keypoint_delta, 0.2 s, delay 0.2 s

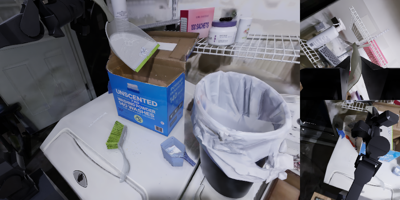R -190 -20 593, 34 -22 91, 39 -85 -35, 14. Camera 487, -4 57 82, 100 7 0

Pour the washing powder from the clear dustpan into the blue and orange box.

R526486492531471482525501485
